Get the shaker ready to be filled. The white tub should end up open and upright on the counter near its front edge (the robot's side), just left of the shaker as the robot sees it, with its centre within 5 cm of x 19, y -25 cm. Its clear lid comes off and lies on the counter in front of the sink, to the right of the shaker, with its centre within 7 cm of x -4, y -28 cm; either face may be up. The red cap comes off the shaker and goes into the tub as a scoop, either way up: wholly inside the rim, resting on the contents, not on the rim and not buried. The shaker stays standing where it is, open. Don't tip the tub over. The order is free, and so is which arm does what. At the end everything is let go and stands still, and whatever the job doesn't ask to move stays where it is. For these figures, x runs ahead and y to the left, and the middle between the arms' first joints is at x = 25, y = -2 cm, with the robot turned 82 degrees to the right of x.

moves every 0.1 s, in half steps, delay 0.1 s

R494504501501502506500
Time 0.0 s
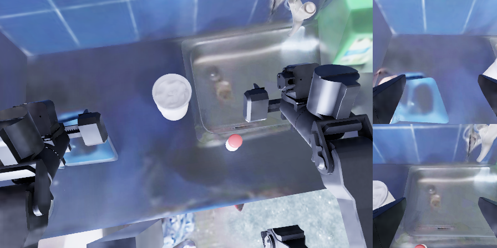C572 R551626310487562578599500516087 L437629294488565575599500516086

R488510500503504510500
R473520501508510523492
R462530501511512535492
R451540502512514546489
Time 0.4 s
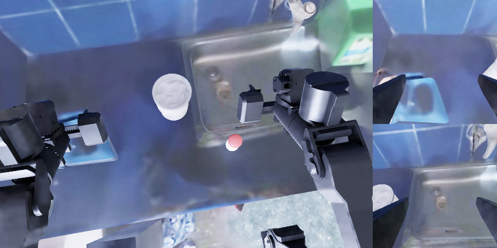C572 R547629310484558580599511512078 L437629294488565575599500516086

R445542501513514552500
R441546501511512556489
R444542502510512559500
R444544502507508558489
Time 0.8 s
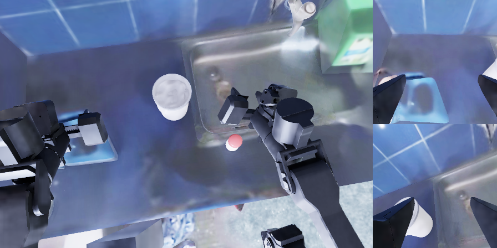C572 R535638310473543586589545505063 L437630294488565575599500516086

R444542502506506556500
R445542501503504558489
R445542501503502558500
R445542501501500559490
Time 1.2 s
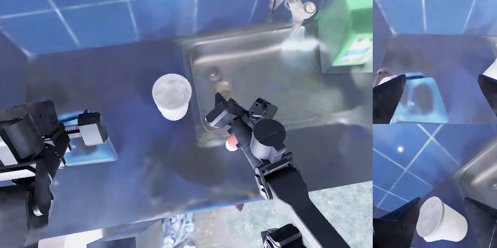C572 R524646310463528589565576503048 L437630294488565575599500516086

R445542501499496560500
R447542500496494559489
R447542500495494558500
R452536499495492553491
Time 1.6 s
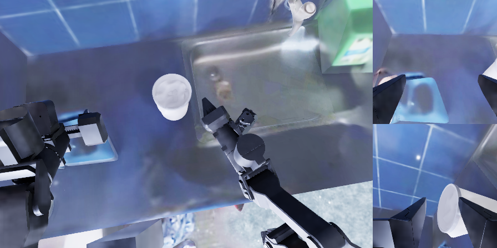C572 R513655311454512588529596503034 L437630294488565575599500516086

R458532498496490546500
R473522501497494531495
R482514501497496520500
R491506500498498508500
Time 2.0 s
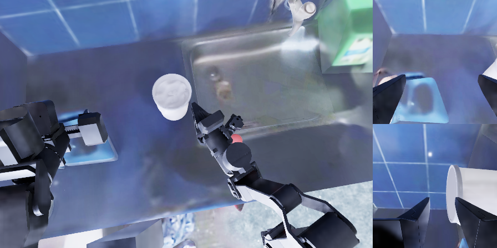C572 R506660310448500585502600501028 L437630294488565575599500516086

hold
hold
hold
hold
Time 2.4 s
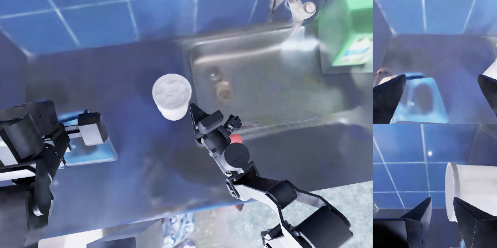C572 R505661310448500585500600500026 L437630294488565575599500516086

R505508504
R507518508
R503526517500498500500
R497530523
R488520523
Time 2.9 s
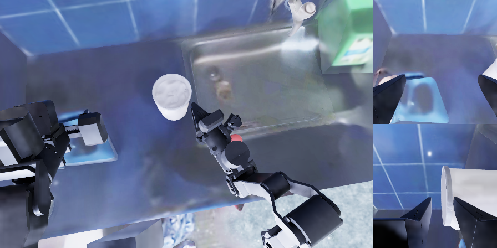C572 R506665313447500585500600500026 L437630294488565575599500516086

R481508520
R483500514
R490500510
R496500505500498500480
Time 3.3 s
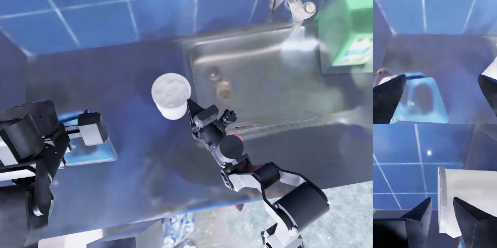C572 R503666316447500585499600500026 L437630294488565575599500516086

R498500501500498500480
R500500500500500500492
hold
hold
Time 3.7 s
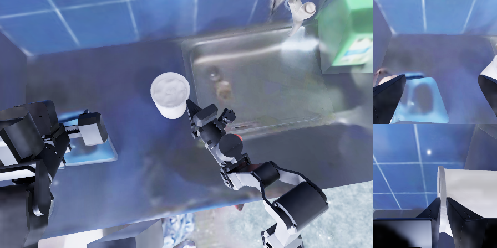C572 R503667317446500584500600500006 L437630294488565575599500516086

hold
R500496500498500497500
R500492500496500493500
R500484500490500487500
R498474501486500483500
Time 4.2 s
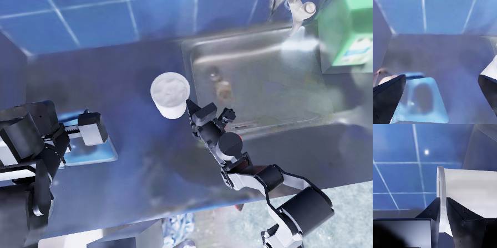C572 R503666317446504584503600497006 L437630294488565575599500516086

R498454501491500489500
R498440501
R498448501
R498464501
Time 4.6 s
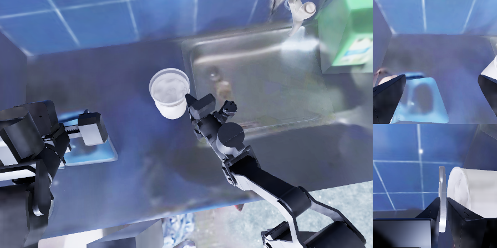C572 R502656317447511584509599493006 L437630294488565575599500516086

R500486500
R503494501
hold
hold
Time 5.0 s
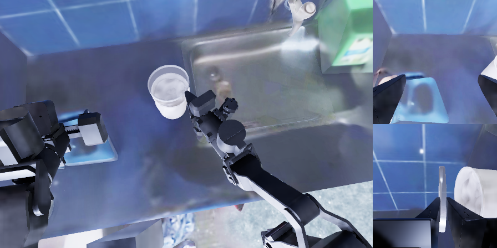C572 R502653317447511584509599493006 L437630294488565575599500516086

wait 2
R509498491497502499500
R520496482495504498500
R545490461488508495500
R566484445485510494500
R587484431480516493500
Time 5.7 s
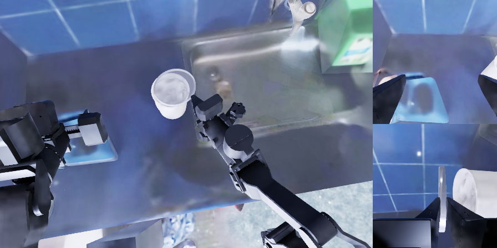C572 R508651311450516585511599488006 L437630294488565575599500516086

R599484422477520492500
R606490418477524492500
R608494419476526493500
R611500424476532493500
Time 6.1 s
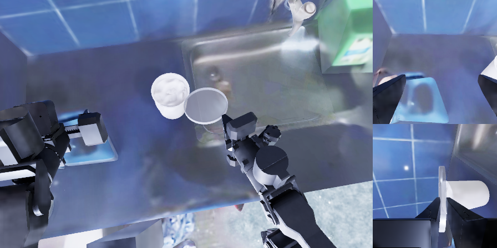C572 R528647296463531588513595472006 L437630294488565575599500516086

R614506425474536494500
R616518429473542497500
R618524432471546498500
R615534438472550499500
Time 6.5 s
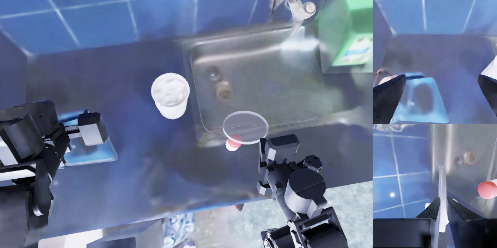C572 R551649281488548587506588452006 L437630294488565575599500516086

R616538442472552499500
R605548446474550503500 L511508499502504499500
R594552450476546506500 L523516496503506501500
R564564462482532505500 L551532492505516502500
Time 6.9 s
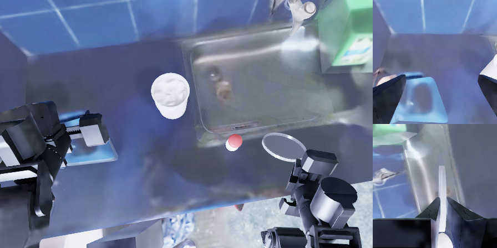C572 R571656271514562577488578439006 L437630293488565575599500515086

R546570472489522504500 L573544491510522501500
R518570483494510501500 L594562489512528500500
R508562489 L606568484513532499500
R499558494 L610572484515534498493
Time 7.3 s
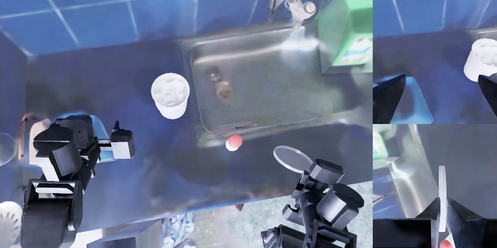C572 R581670265525569568476573435006 L454641291502560580600501497086

R502558495 L610572484515534498493
R499554498498500501500 L610572484514532497500
R499552503495500503500 L612570483514532497500
R502544508491500505512 L612572483513532495500
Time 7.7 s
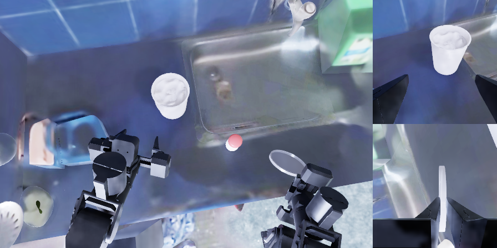C572 R581681264526568568476573436006 L477655288522552583597500474079

R504540511485500506512 L610572484513534495500
R508536514483500507507 L609570483514534492493
R505538513483500507500 L610570484514534492493
R505540513485500506500 L611572482512534493500
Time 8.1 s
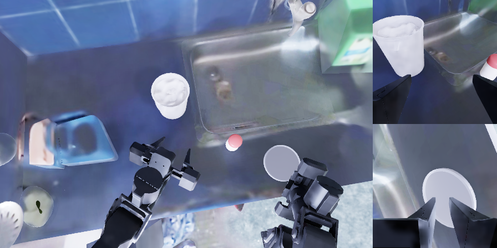C572 R582688267523576561473565429016 L499670285543543580588500453071

R502542512484500504500 L611572482512534493500
R499524494489502504505 L601564485510530492500
R492506477492500502505 L589556487510526492500
R494498476 L562536493508518493500
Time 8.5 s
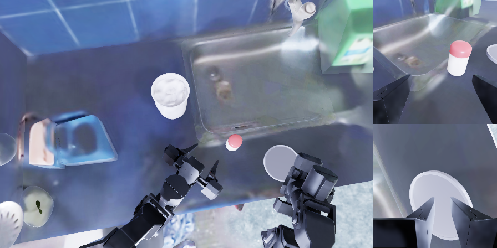C572 R582695267520582553471557423020 L520684281562534571575500434072

R493498483 L540524494505512497500
R497496495 L518508499
L506502499
hold
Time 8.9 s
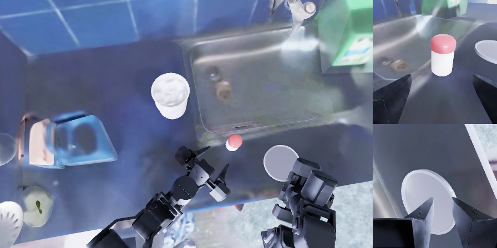C572 R581695264519584551471555422021 L527689280567531567570501429072

hold
hold
R497488502495498503506 L505504504500500500495
R495476503490494503506 L512508509499500498495
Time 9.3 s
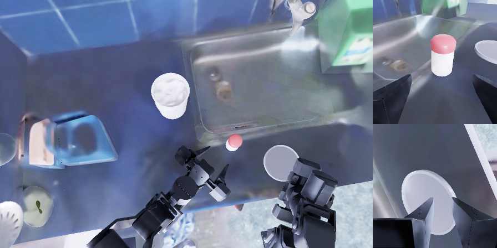C572 R581694264519584551471555422022 L527689280567531567570500429070

R490444506479486503521 L526516522
R483422507469480506517 L539524533
R466414521465470508521 L545524539500500500495
R453420531462462510510 L546520541500500500495
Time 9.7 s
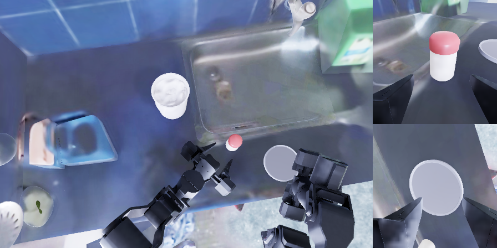C572 R578682266511591539478540411049 L533693285568531567570500429065

R436450541466454512509 L539512538500500500495
R428476547469452515500 L532508533
R418496550473450517500 L522504522
R417498553475450516500 L513504516
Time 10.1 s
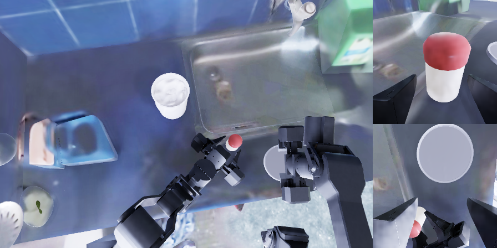C572 R565674274494598518505518402060 L540696292568532566570500428060

R417502553475448516500 L506502506502500499460
R417502553475448516500 L503500501502500499460
R424500549477454515500 L501500502500500500460
R434500541480460513500 L501498502500500500464
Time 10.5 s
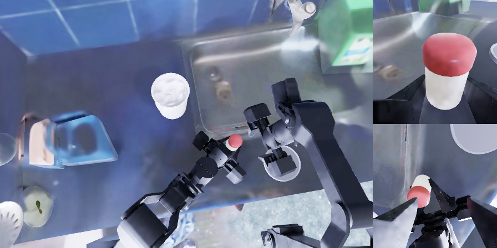C572 R548674285480598496539504408060 L541696293568531566570500429037

R456500527487474510500 L500498500500500500464
R473502517491482505500 L500500500500500500464
R489500509495492503500
hold
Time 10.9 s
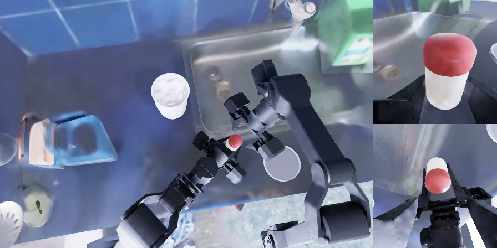C572 R540674291476596484554499416060 L541696293568531566570500429037

hold
hold
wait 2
R499510498
R499518498
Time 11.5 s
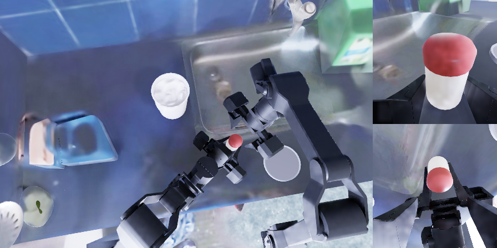C572 R540674291475595483554499416060 L541696293568531566570500429037

R496538497500498500500
R494552501500496500500
R496552500500496500495
R498542501500498500495
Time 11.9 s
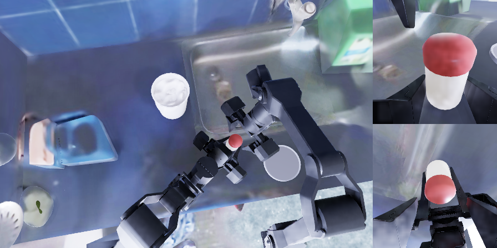C572 R539682290476595482555498417059 L541696293568531566570500429037

R500528500
R500518500
R500508500502500499460
R500502500502500499460
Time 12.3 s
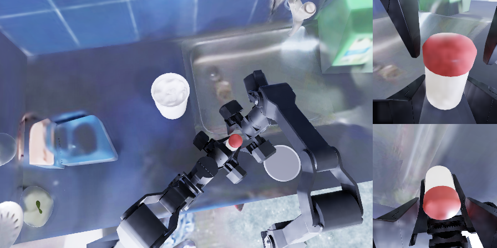C572 R539687290476595482556498417048 L541696293568531566570500428037

R500500500500500500461
R500500500500500500465
R500500500500500500465
R500500500500500500465
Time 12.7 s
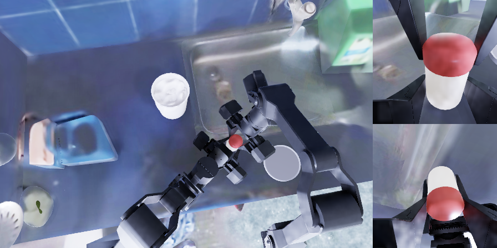C572 R539687291476595483556499417036 L541696293568531566570500428037

L497510499
L496518497
R500498500 L496522497
R500496500 L495526496
R500494500 L494524497
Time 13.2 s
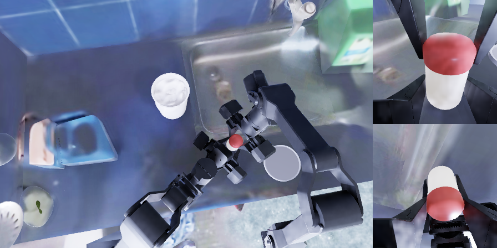C572 R539687291476596483556499417036 L542696293569528567570500428037

R500492500 L494522497
R500492500 L494520497496498505490
R497492499 L494520497496498505490
R497486499 L494518494496500505490
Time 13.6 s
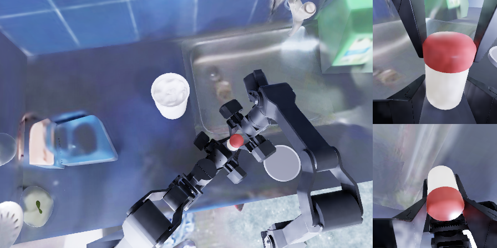C572 R539687291476596483556499417036 L542696293569526567570500428037

R498482501 L494516497496500505490
R498472501 L494508497496500505490
R499472498 L495502498496498505490
R497468499 L497502499
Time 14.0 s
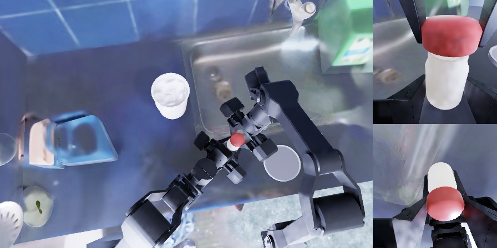C572 R539683291476596483556499417036 L542696293569528567570500428037

R497468499 L497498499
R500472500 L497500499
R500478500 L497500499
R500488500
